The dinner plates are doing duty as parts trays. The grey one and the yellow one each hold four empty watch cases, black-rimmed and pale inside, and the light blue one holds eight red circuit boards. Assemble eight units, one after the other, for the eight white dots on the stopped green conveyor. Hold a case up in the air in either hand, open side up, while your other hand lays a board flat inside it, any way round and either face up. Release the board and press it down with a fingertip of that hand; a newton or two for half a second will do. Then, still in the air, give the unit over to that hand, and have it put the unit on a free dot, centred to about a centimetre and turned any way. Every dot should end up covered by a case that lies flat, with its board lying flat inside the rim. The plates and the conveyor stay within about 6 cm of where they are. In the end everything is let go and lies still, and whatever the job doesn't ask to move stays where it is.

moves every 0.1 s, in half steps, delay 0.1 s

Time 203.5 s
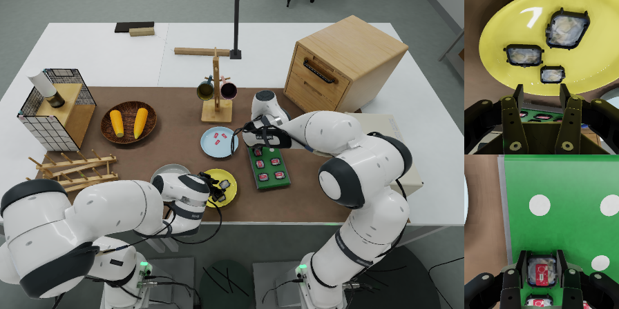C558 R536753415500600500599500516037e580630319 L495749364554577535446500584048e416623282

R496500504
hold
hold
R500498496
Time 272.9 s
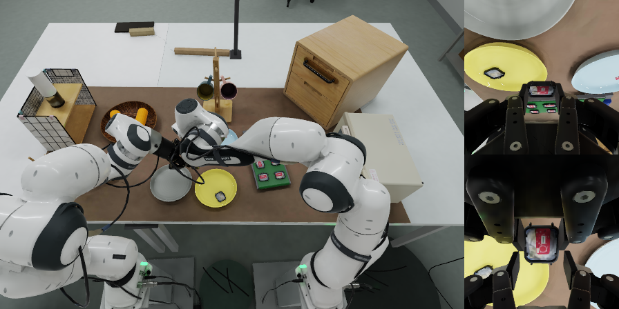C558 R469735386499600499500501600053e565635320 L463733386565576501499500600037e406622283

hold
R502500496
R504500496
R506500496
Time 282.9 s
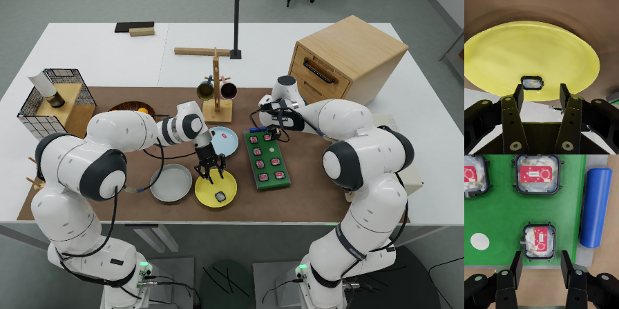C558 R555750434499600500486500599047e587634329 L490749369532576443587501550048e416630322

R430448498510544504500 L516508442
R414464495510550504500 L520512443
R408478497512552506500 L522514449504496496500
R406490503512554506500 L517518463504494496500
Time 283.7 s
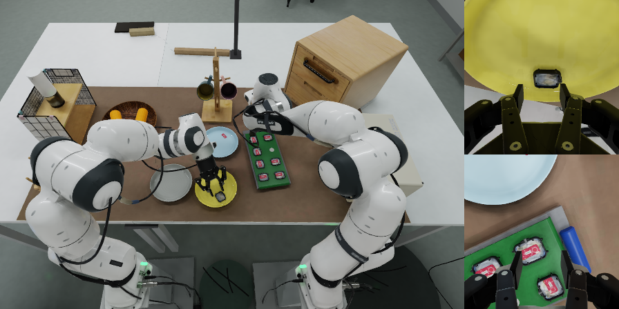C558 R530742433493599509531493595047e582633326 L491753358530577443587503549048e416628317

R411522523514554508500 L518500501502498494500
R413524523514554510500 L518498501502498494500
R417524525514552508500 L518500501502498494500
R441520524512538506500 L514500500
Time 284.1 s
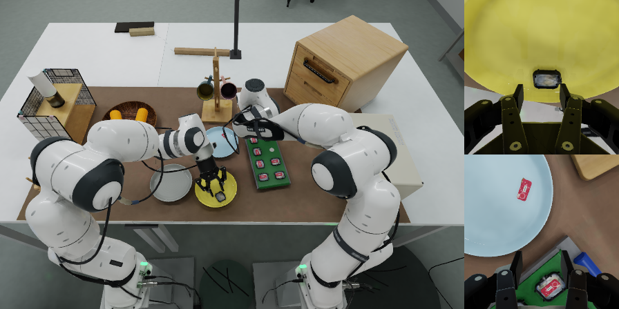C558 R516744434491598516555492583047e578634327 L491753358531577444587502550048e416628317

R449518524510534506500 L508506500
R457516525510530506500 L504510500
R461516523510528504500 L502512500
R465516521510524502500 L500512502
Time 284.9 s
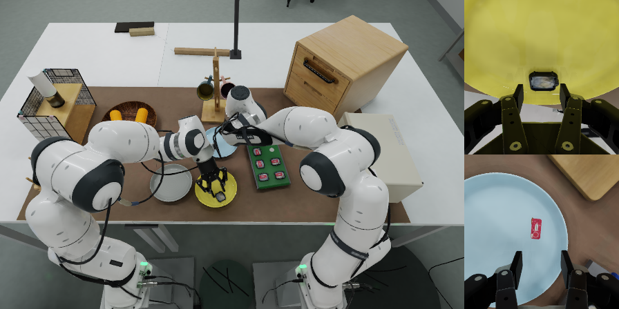C558 R503747435489597522574494567047e572638330 L492754358532577445586500550048e417628317

R488510516508508500500 L504516502
R488512516508506498500 L506516502
R488516514508504498500 L506518502
R490514514506504498500 L506516502
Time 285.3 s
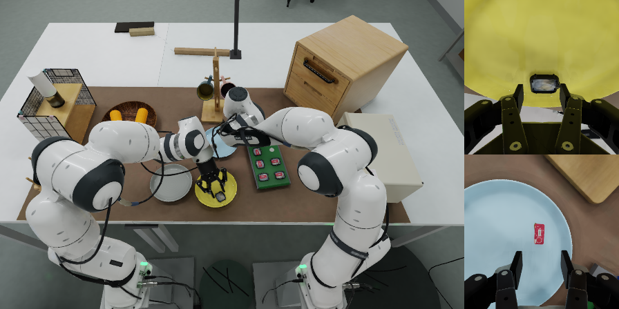C558 R501749436488597522576494564047e570639331 L492756357532577445586500550048e417628318

R494512514506504498500 L506514502
R496508514506504498500 L506512504
R498506512506502496500 L506510504
R498504512506502496500 L506508504
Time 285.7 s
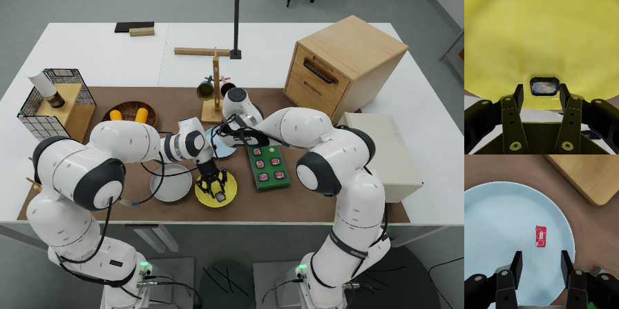C558 R500749436488597522577495564047e570639331 L492757357532577445586500550048e417629318

R498506510506502496500 L508504504
R498506508506502498500 L508500504
R498504506 L508498506
R500502504 L504496504
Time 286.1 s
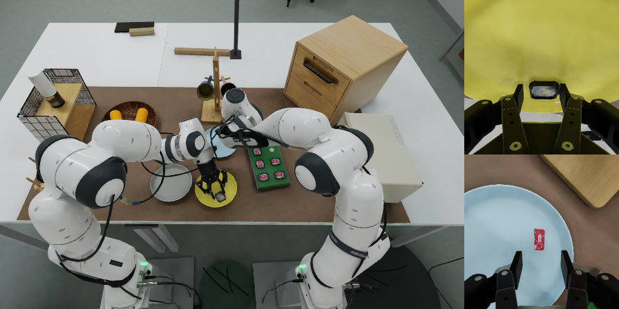C558 R500750437490596524577492563047e569640331 L492758357532577444586500550048e417629320

L502498502
hold
hold
hold
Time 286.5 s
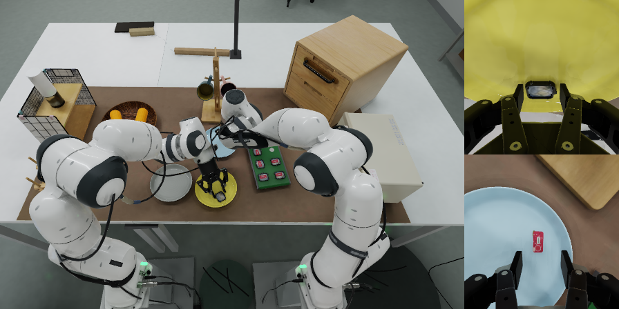C558 R500750438490596525577492563047e569640332 L493758358533577445586500550048e417630320

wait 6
R500502500488500496476 L498498498500500500460
R498504502478500491476 L498498498500500500460
R496510502468500487477 L498498498500500500460
R490516502462498489494 L498498498500500500463
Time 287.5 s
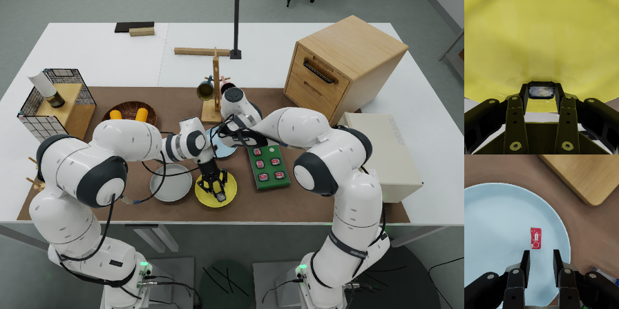C558 R502750437494598520578492562023e568642333 L493758358533577445586500550037e417630320

R486524502462498491500 L498486498500500500464
R486532502462498491500 L498474498500500500464
R488536500472496495500 L494450504500486500490
R486536500480496499500 L490430512500474500490
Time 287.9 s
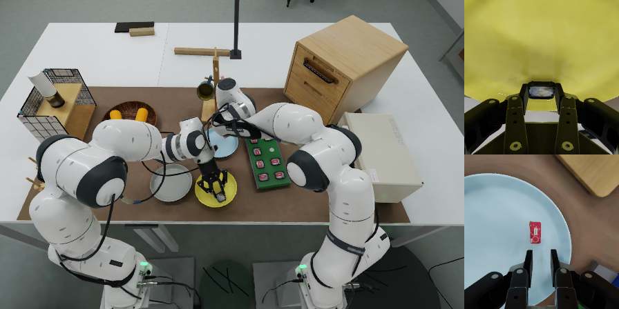C558 R502753437502600506578495563023e565647338 L493756358533576444586500551037e417629318

R486528498486496504500 L473420523502460500490
R488516494488496506500 L455420529502450502490
R490504494490496506500 L439430532502444502490
R492500492490498506500 L429438534502442504490
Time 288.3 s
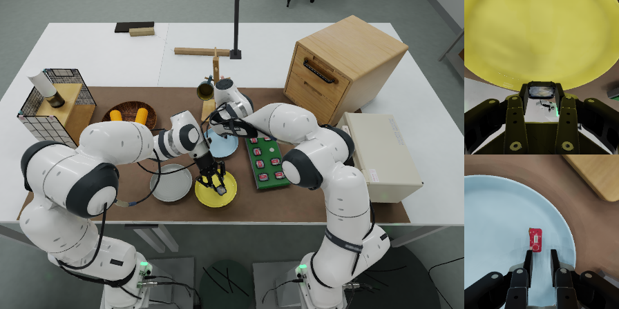C558 R502756437502600504577496563023e564650340 L492747362543576450576500565037e414626312

R492498492492498504500 L425450536502442504490
R492500490492496504500 L425458540502442504490
R492500494492496504500 L427466544504440502490
R494502496494498502500 L426472548504440504490
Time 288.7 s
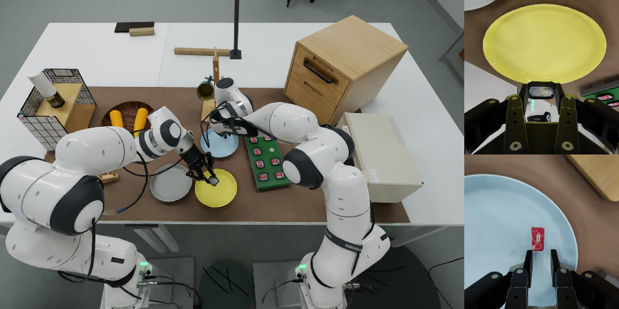C558 R501756437501600501577498564023e564650341 L484739369554575463556501583037e410623301

R498510500 L424478548504438504490
R498514502 L426482548504440504490
R498514500 L443488534504454504490
R498512500 L447490528504460504490
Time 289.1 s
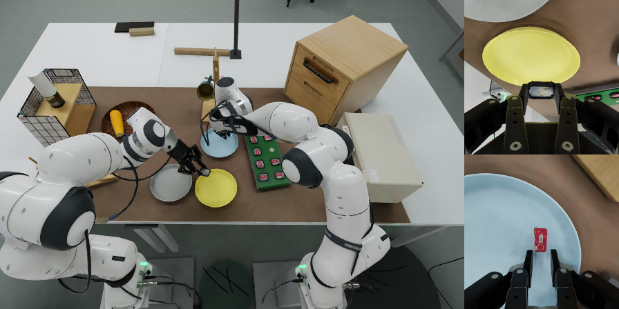C558 R501757436500600499577500564023e564652342 L474735377563575480529501596037e407622292

R500508500 L453492527504464504490
R500506502 L453494529504464504490
R500506502 L455496525504468504490
R500506502 L459496521504472504490
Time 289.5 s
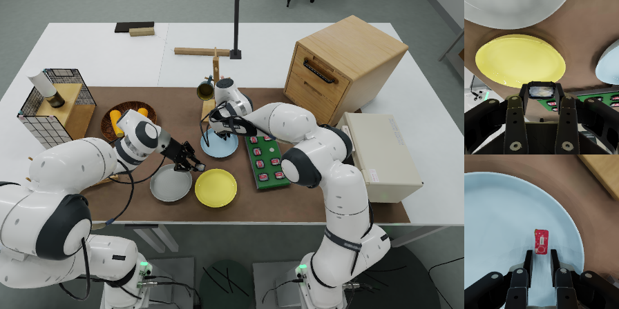C558 R501758436501600498577501564023e564652342 L470734381564576489516501599037e406622288

R500504502 L465498517502478502490
R498506502 L467498517502480502490
R498506502 L467500517504482502490
R498506502 L469500517504482504490
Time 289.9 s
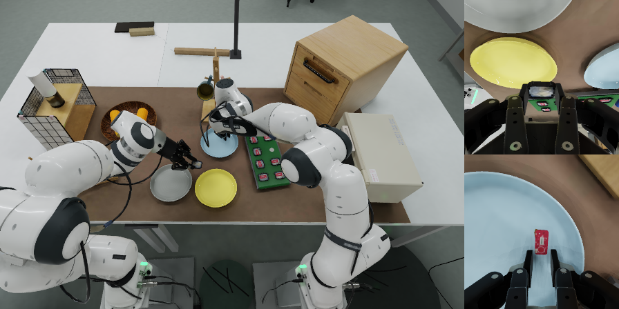C558 R501759436501600498577501564023e564652342 L467733383565576494508501600037e406622286

R500508502 L470500515504482504490
R500508502 L476500509504486504490
R498508502 L480500505504488504490
R500508502 L482502503502490502490
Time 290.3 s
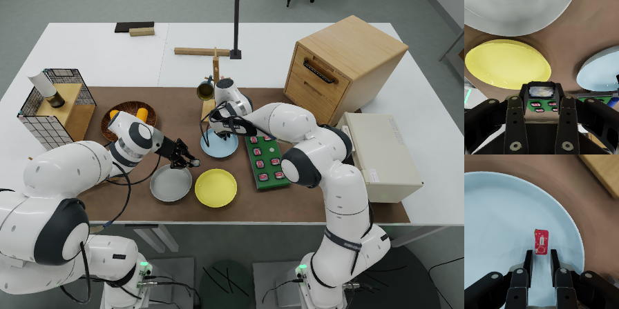C558 R501759436501600498577501564023e564652342 L465733385565576497503501600037e406622286

R500508502 L482502503502492502490
R500508502 L484502504502492502490
R500508500 L484502504504494504490
R500508500 L486502502504494502490
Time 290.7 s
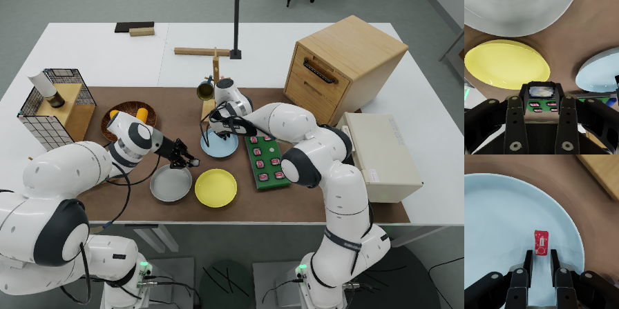C558 R500759437500600499577501564023e564652342 L464733385565576498501501600037e406622285

R502508500 L490500500
R502508498 L494500498
R502508498
R502506498
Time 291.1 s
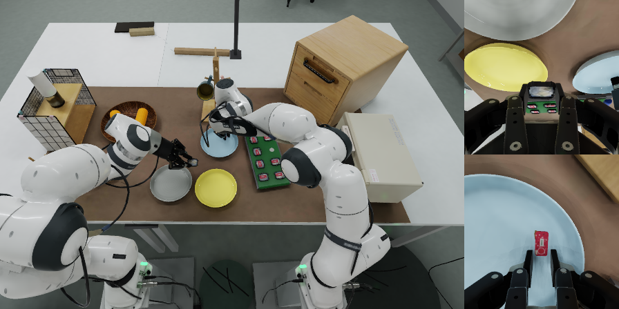C558 R500759437500600499577501564023e564652342 L462733385564576501499500600037e406622283

R502506498
R502506498
R502506498
R502506498
R502506498
R502506498
R502506498
R502506498502500500477
R502506498502500500477
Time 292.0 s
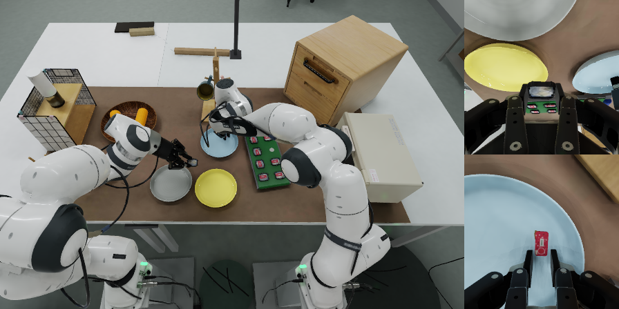C558 R500759437500600499577501564022e564652342 L462733385564576501499500600037e406622283

R502506498502500500478
R506504494500500498488
R506504492500500498488
R506502492500500498488
R506502492
R506502492
R506502492 L502500504
R506502492 L502498504
R506502492 L502498504
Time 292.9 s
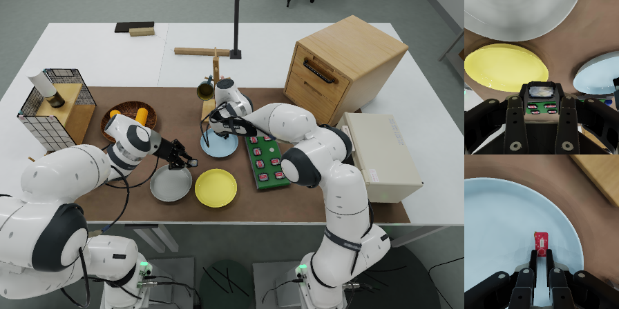C558 R500759437499600500577500564013e564652343 L463733385564576501499500600037e406622283

R506504492 L502498504
R506486492
R506468492500496498490
R503434482500484498490
R499398474500470498490
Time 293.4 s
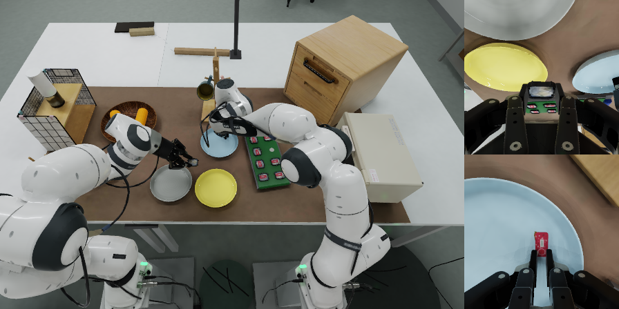C558 R500758437499600500576500565013e564652342 L463733385565576501499500600037e406622283

R492368450498458498490
R488350426498452496490
R485356401498448496490
R484372383498448494490
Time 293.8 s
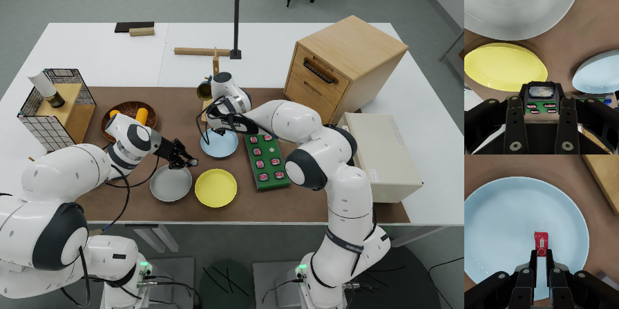C558 R495745433497600501562501578013e565647338 L463733386565576501499500600037e406622283

R488400380498452494490
R492422384498456492490
R497438394500460492490
R495446398500462492490
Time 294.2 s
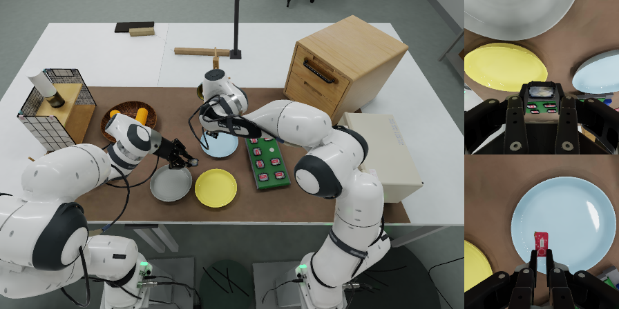C558 R487732417497600500539502592013e568639329 L463733386565576501499500600037e406622283

R493450400500462492490
R491452402502464492490
R489458404502464492490
R485462403502464494490
